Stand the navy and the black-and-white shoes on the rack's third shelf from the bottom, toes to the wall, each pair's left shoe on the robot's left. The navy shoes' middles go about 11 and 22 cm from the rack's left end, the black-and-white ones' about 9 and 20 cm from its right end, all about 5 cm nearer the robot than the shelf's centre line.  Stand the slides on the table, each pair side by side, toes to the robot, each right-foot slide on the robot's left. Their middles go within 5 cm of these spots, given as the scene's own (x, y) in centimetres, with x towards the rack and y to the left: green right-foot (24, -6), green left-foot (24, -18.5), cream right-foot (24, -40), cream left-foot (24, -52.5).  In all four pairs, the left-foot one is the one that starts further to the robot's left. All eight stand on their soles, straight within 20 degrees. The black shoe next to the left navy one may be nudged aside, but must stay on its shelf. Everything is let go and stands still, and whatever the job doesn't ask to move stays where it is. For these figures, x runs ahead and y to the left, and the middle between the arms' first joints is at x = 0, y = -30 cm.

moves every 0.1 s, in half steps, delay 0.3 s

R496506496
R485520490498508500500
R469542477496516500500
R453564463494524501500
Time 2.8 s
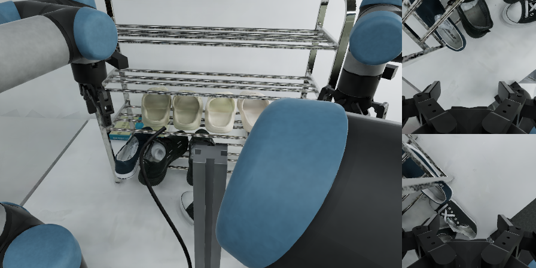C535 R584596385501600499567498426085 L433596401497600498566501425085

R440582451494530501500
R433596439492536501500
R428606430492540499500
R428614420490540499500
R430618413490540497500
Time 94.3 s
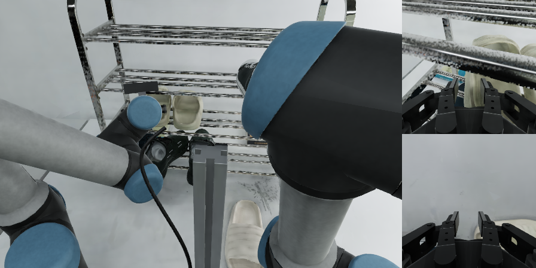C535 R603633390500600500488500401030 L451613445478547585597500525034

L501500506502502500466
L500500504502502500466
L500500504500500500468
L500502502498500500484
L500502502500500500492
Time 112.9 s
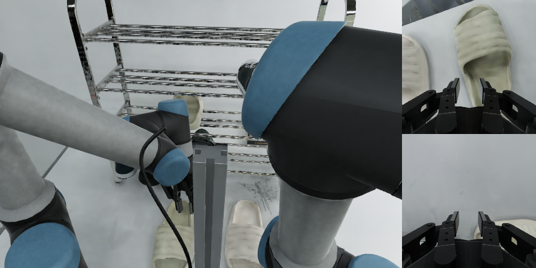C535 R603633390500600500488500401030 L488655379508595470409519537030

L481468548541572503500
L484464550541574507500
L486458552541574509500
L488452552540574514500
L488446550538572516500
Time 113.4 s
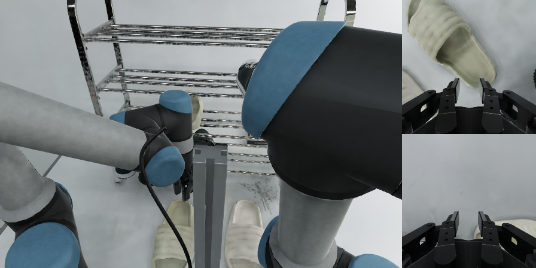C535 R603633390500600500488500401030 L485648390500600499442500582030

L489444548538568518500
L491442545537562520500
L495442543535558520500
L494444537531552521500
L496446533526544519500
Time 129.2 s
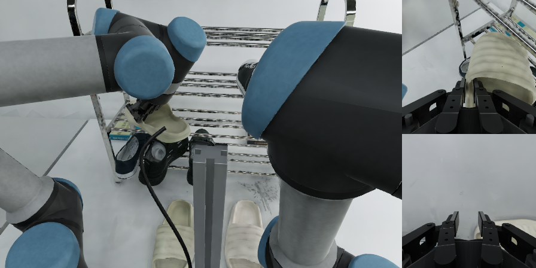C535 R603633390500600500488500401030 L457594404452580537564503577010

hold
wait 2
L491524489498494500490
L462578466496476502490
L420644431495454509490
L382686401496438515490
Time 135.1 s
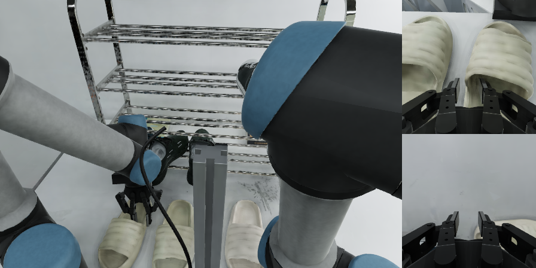C535 R603633390500600500488500401030 L456665374506588454400506498030

L499468510510500499500
L499466510510500501500
L501468510510500501500
L501480508508500499500
L501490506
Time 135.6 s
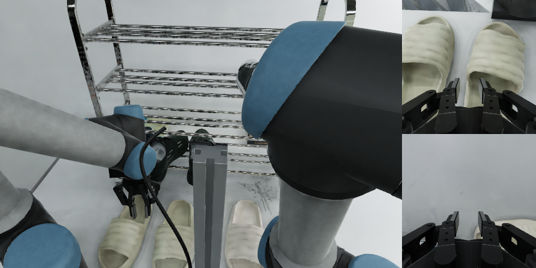C535 R603633390500600500488500401030 L456658376507591460400507498030

L500496502
hold
hold
hold
hold
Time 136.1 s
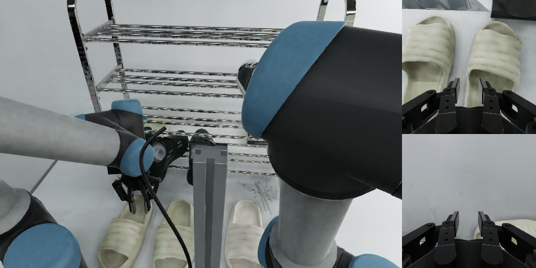C535 R603633390500600500488500401030 L456656377507593463400507498030

L501496506500494502500
L496488517505484506500
L491476529511466511500
L482462540516452512500
L479452549520440514500
L474446553519434512500
L474446551521434512500
L473450543517438508500
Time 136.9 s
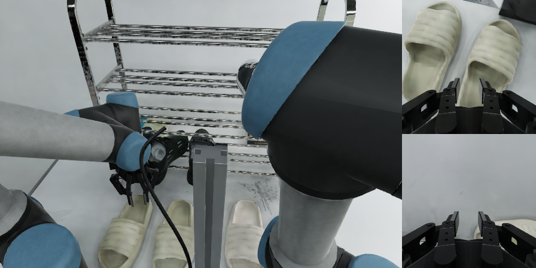C535 R603633390500600500488500401030 L453650383509596473404501472030

L478458535515450504500
L484472522508466501500
L493486511506486501500
L498494504
hold
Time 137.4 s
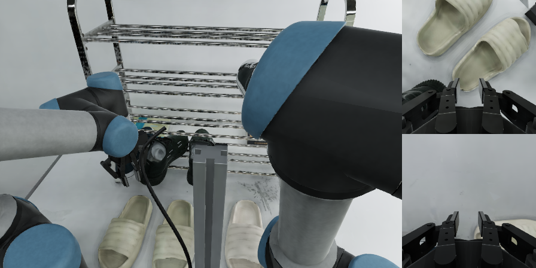C535 R603633390500600500488500401030 L448640392511599490425502434030

hold
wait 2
L496500504500494500500
L490498515502482502500
L482494532507464505500
L473488545511448509500
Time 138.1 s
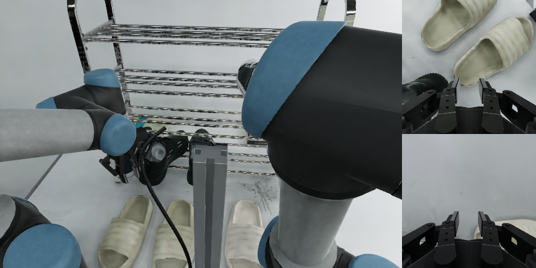C535 R603633390500600500488500401030 L448639393511599491426502433030

L466484556515438508500
L460482559517432508500
L458482559517432506500
L462482553517438504500
L469484542512450503500
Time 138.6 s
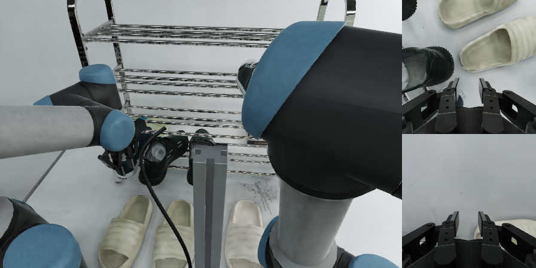C535 R603633390500600500488500401030 L442637402507600503456506410030

L479490527508468501500
L489494513504484500500
L498498504
hold
hold
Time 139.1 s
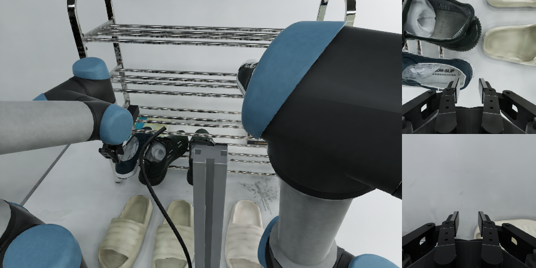C535 R603633390500600500488500401030 L435633411502599514490514401030

hold
hold
L498514502500502500516
L498526504500502500516
L496536504500504500515
L498524502
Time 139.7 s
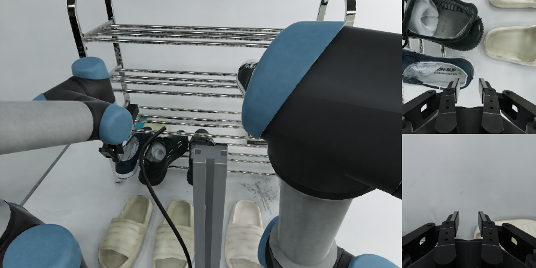C535 R603633390500600500488500401030 L435633411502599514490514402031

L498526502
L500528502
L500536504
L500536502
L498530502
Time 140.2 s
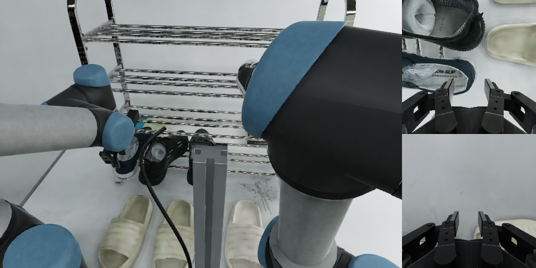C535 R603633390500600500488500401030 L435640412502599514488515402046

L498526500
L498520500
L500518500
L500514500
L499508488494500501472
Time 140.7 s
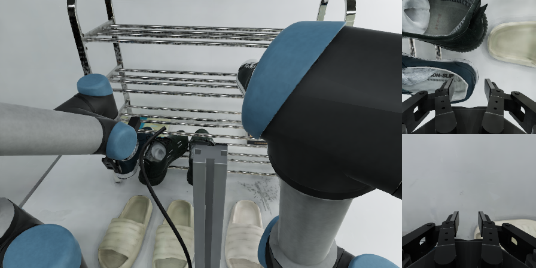C535 R603633390500600500488500401030 L435645413502599514488515402046

L497504476490500501472
L497502478490500501474
L498500482492500501490
L498498482492500501500
L498496482492500501500
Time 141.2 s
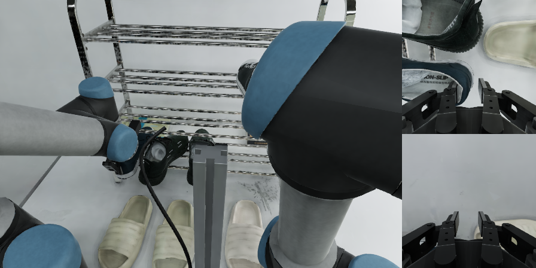C535 R603633390500600500488500401030 L435647410501599510488510401018

L500496484492500501482
L500496484492500501482
L500496484492500501484
L499496488494500501490
L501498494498500500490
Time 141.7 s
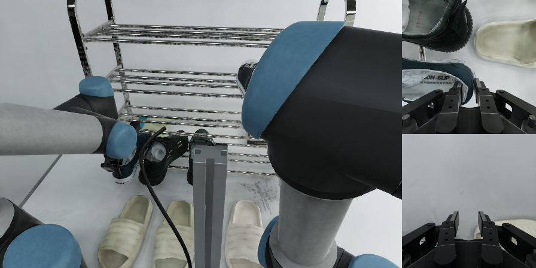C535 R603633390500600500488500401030 L434647406500600504488504401010

L502498498500500500491
hold
hold
hold
hold
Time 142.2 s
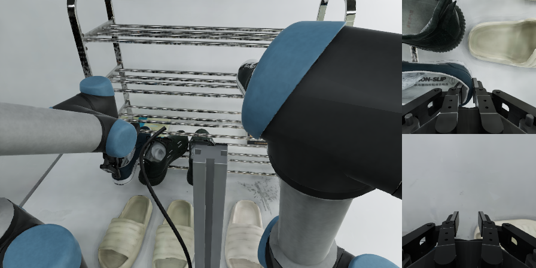C535 R603633390500600500488500401030 L434647405500600501488501401009

L500490502
L500484502
L500474502
L500470500
L500474502
L500486502
L502496502
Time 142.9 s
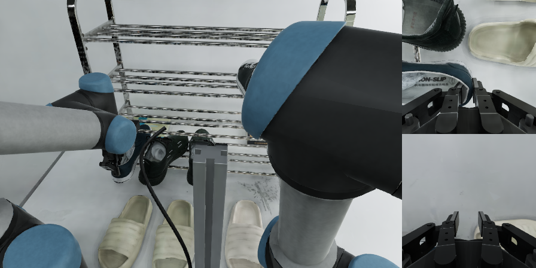C535 R603633390500600500488500401030 L434643405500600502488502401009

hold
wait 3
L499496492
L499486472496500496491
L497474440491498495491
L493462408485496494491
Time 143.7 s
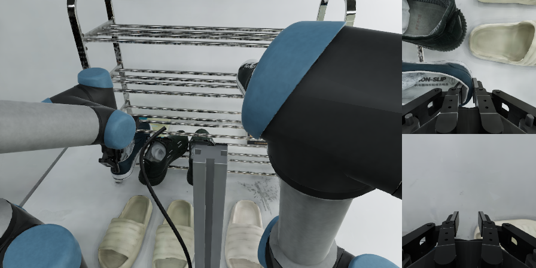C535 R603633390500600500488500401030 L434641405500600502488502401009

L489456385483496492491
L483456369479496492491
L478462360479496492491
L474468358479494492491
L473478366479494492491
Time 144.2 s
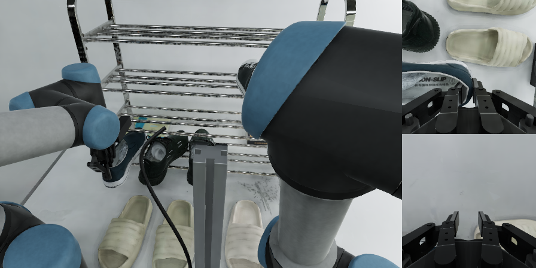C535 R603633390500600500488500401030 L432633385505599491490492401009

L474486382481494494491
L477492408486496498491
L485498441492498499491
L493502475
L499504492
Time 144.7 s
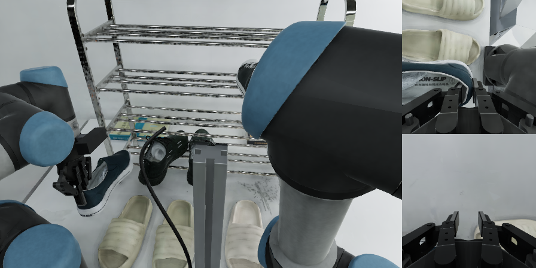C535 R603633390500600500488500401030 L427627357511597477494478403009

L500504498
L498504498
L498504498
hold
hold
hold
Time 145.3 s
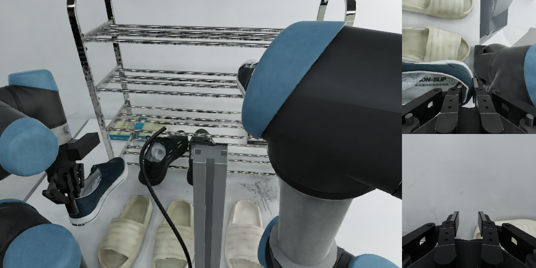C535 R603633390500600500488500401030 L426626353511596476494476403009

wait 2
L501486506502506500491
L503448524508520501491
L503394548516540502491
L508348566523558505491
L509320576525568507491
L511312575525572509491
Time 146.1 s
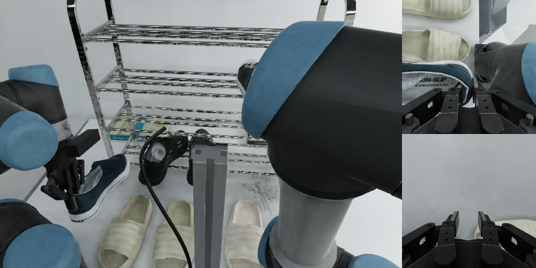C535 R603633390500600500488500401030 L426619357508597479483480403009

L510324569523566509491
L510356553521556508491
L508406533513536505491
L504456516506516501491
L501486506
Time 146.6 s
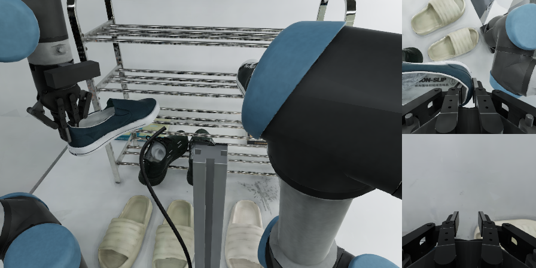C535 R603633390500600500488500401030 L428581373495600496438494422009

L500496502
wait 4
L507492511500492500492
L527478541498472498492
L552464585496446496492
L565460627494426497492
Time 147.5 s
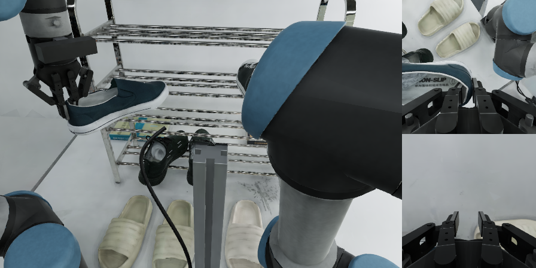C535 R603633390500600500488500401030 L429575375494600499433495426009

L563472648494420497492
L547486644494428499492
L528498603496448498492
L512500551498476498492
L503500512500494498492
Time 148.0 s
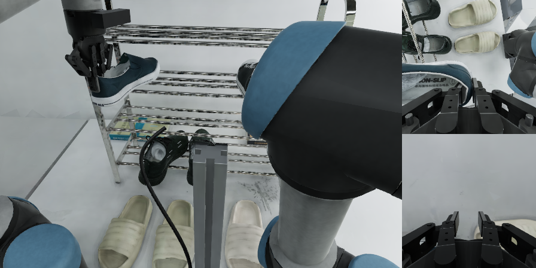C535 R603633390500600500488500401030 L441568400498600493478492403009

hold
hold
hold
L500512500
L500524500502502498491
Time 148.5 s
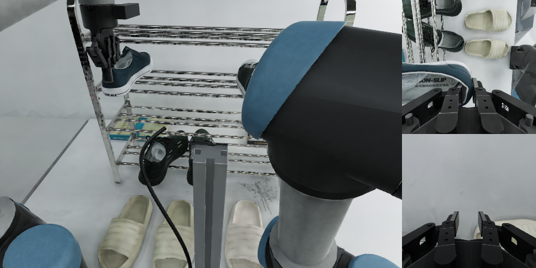C535 R603633390500600500488500401030 L442569407499600491488491401009

L500526500
L500518498
L500516498
L500514498
L500512498
L500506498500500500514
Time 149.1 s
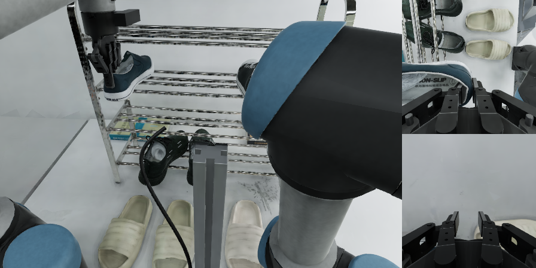C535 R603633390500600500488500401030 L442573407500600492488492401009

L500504498
L500502498500500500509
hold
L500502500500500500508
L500500500500500500512
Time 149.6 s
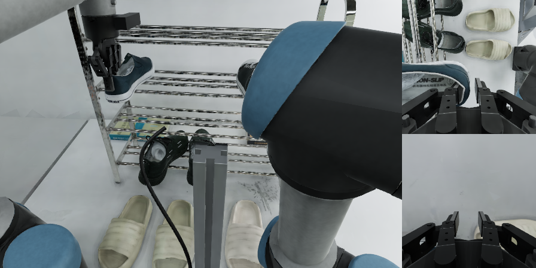C535 R603633390500600500488500401030 L442574407500600492488492401023

L500496504506500499523
L501492508510500499512
L501482508508500499512
L501474506
L500466502
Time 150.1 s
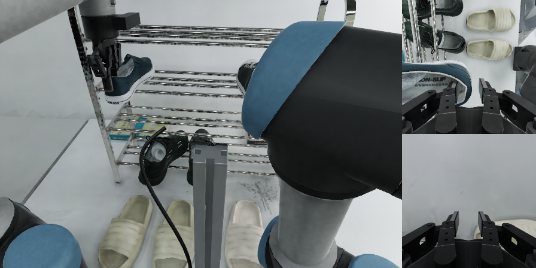C535 R603633390500600500488500401030 L442573407501600495488496401040

L500468502
L498470502
L500470504
L500468504
L500468504
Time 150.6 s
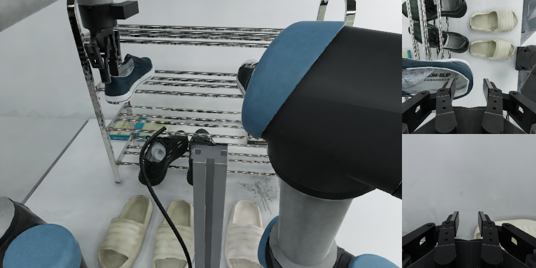C535 R603633390500600500488500401030 L443567408501600497488497401042

L498482502
L500492502
hold
hold
hold
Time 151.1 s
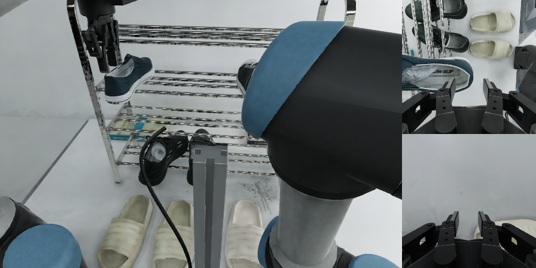C535 R603633390500600500488500401030 L443562408501600497488497401042

hold
L467500494498502500500
L403500475498508500500
L347500449496512498500
L359500444498510498500
L423500464
L479502488
hold
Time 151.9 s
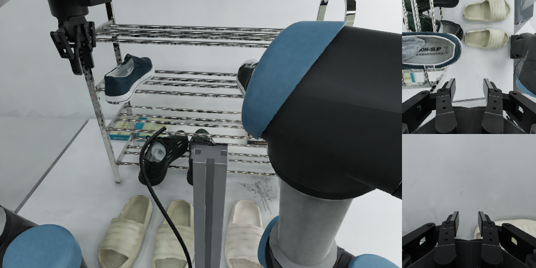C535 R603633390500600500488500401030 L422562402501600495482495402042

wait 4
L484500500
L446500500500498500500
L397500496502494500500
L366498489504490502500
L369498483504490502500
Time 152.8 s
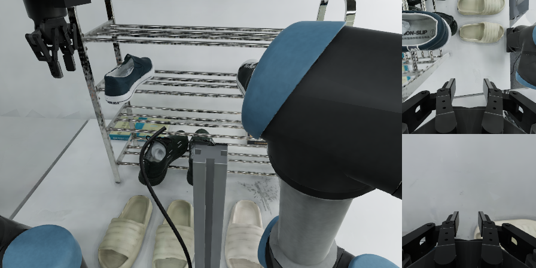C535 R603633390500600500488500401030 L416562400501600495482495402042

L403498483502494502500
L453498491
L488498499
hold
hold
